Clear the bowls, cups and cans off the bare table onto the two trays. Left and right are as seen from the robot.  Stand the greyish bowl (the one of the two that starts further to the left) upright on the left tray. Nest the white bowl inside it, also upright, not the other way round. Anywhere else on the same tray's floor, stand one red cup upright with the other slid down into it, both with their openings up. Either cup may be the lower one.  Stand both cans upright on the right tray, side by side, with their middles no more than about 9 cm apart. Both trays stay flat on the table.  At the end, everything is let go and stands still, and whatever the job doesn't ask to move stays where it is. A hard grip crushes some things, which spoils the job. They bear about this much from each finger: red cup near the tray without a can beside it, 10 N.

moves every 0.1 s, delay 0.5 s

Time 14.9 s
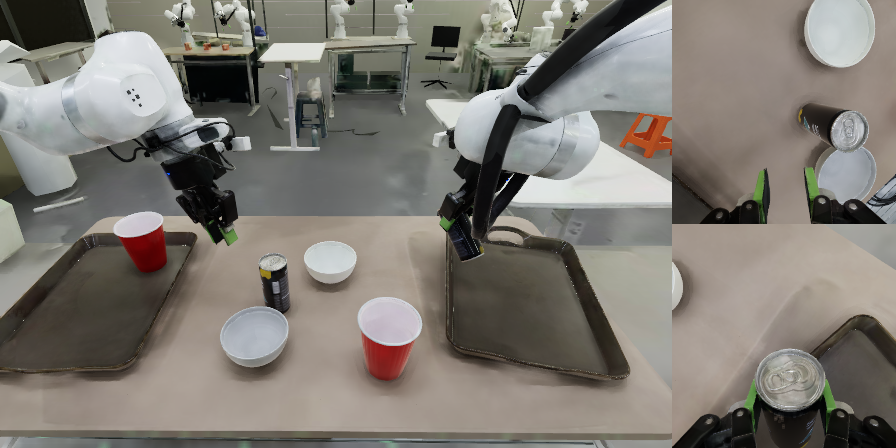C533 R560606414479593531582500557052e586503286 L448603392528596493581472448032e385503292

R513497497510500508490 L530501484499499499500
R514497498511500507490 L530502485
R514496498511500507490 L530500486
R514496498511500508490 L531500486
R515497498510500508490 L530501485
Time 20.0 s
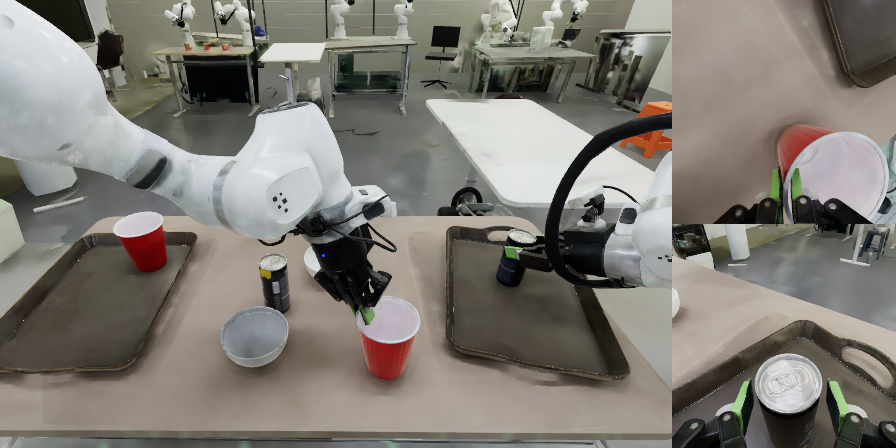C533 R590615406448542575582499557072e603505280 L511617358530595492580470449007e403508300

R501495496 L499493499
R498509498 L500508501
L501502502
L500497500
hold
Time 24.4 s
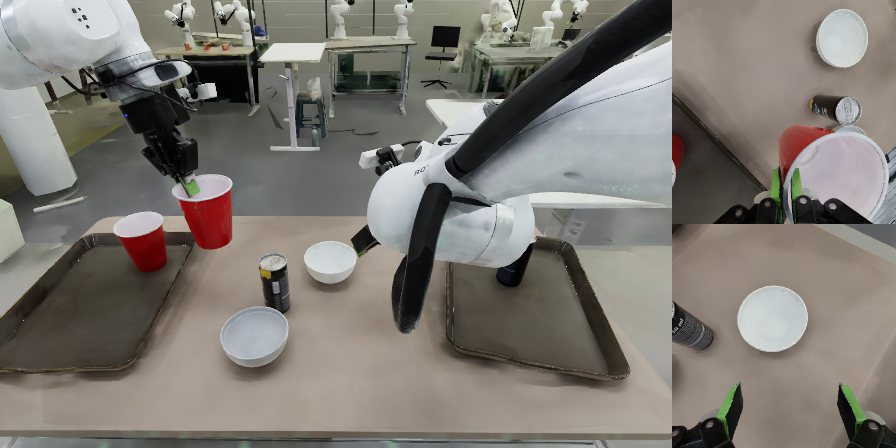C533 R514604392468582547582500557085e579503270 L432581400528596494581473449007e381503290

R473501496495500497500 L471500515
R473501496496501497500 L472500515
R473501496496501497500 L471501515
R472501495496500498500 L471501515
R472500497496500498500 L472501515500501500500
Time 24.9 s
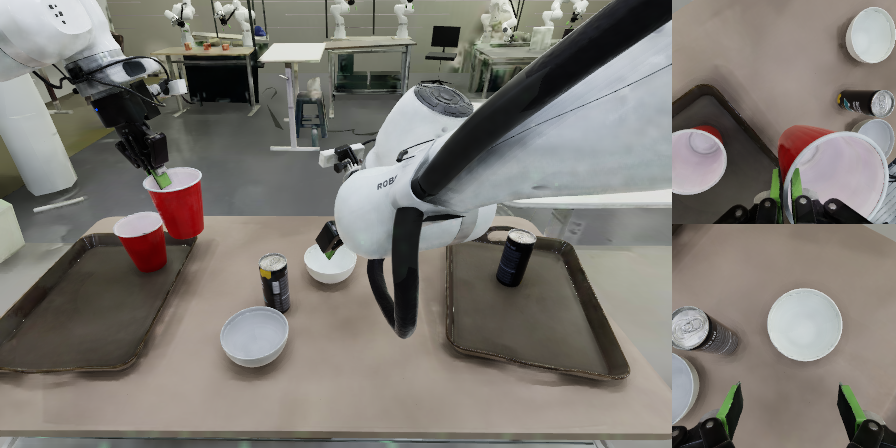C533 R501604389473588540582500557085e574503273 L416581409528596494582473449007e381504296

R473500497496500498500 L473501515
R483501498 L486501509
R486500498 L488502507
R485501497499501499500 L486502508
R480501496 L481503510
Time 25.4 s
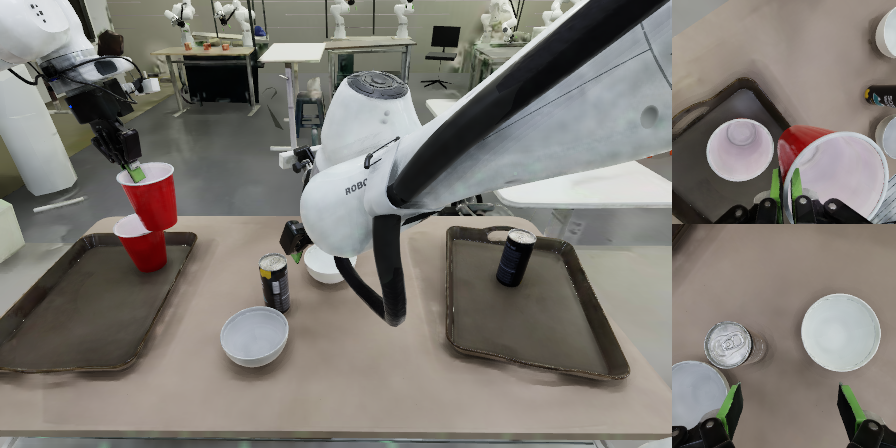C533 R487604387477591534582499557085e572504281 L400582417527596494582474449007e380505302

R488500500 L491501506
R491500499498500500500 L496502503
R490500497 L495503503
R489500498 L493505504
R492501499 L495504504
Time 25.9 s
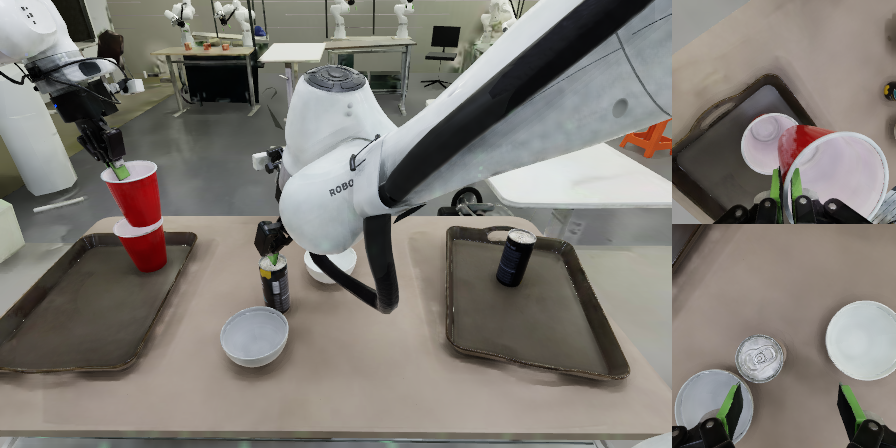C533 R478604385480593531583499556085e571505288 L390584423526596494582474448007e380507308

R492501498 L497503503
R491500498499500499500 L496503503
R492501498 L496503504
R493501499 L496502503
R496501499 L499501502
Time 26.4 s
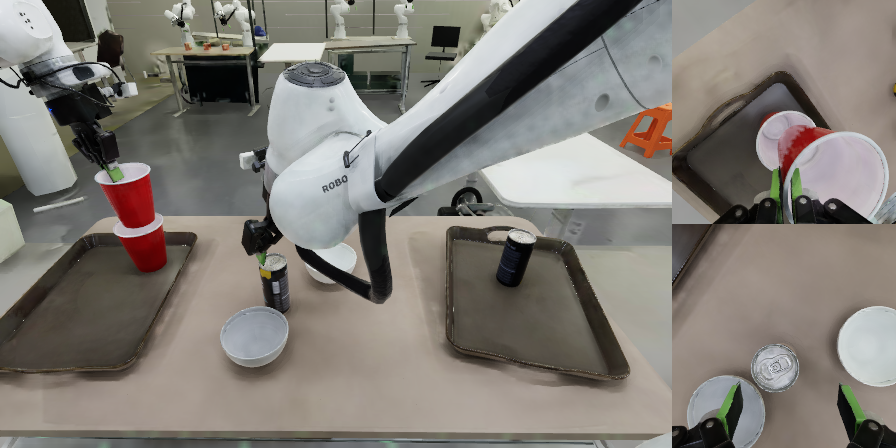C533 R474604385480593530583500556085e572506293 L386586425526596493582474448007e380508311

R497500499 L501499501
R498500500 L501499500
R498501500
R498501499
R498501499
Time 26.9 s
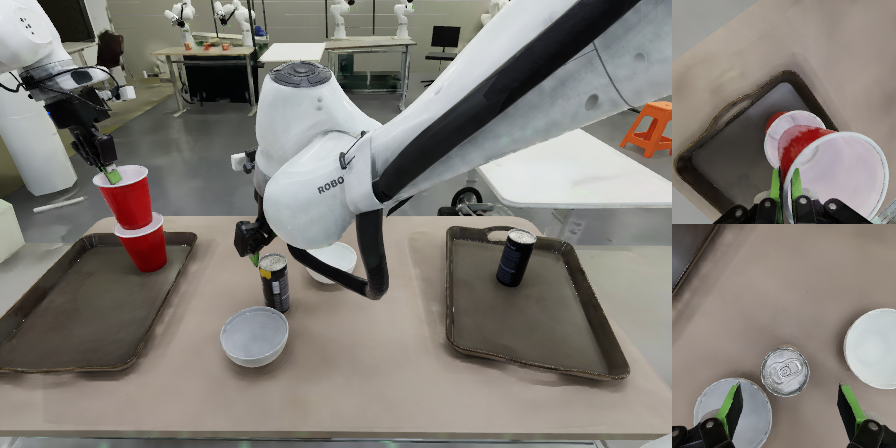C533 R471604385481594529583499556085e571506296 L384588426526596493582474448007e380509313

hold
hold
hold
hold
hold
R498510502 L501514500
